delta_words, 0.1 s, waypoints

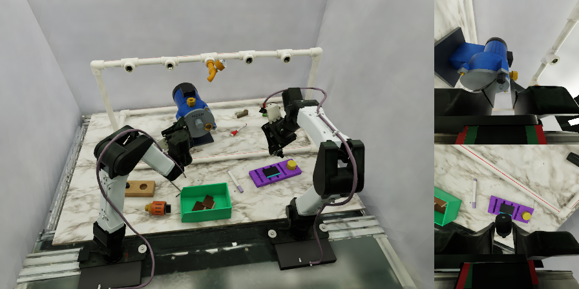R 216 714 723, -31 86 40, 79 0 61, 37. L -139 697 840, -30 -2 95, -18 -98 -8, 32. Camera 886, 0 70 72, 100 0 0

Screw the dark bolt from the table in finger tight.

R up 1 tipaway 0 close 37 L left 2 down 4 near 1 tipnear 1 tipleft 1 open 1
